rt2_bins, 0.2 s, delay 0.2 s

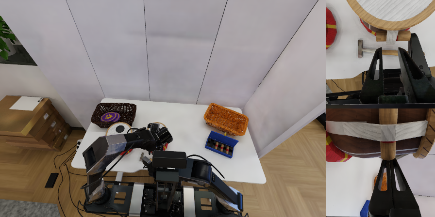R 252 27 128, 98 8 -16, 16 -5 99, 3. L 242 70 185, 47 0 -88, -8 -100 -4, 23. Camera -130 13 928, 65 2 -76, 6 -100 2

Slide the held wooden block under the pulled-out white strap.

0 128 128 128 128 128 128 247 128 128 128 128 128 128 197
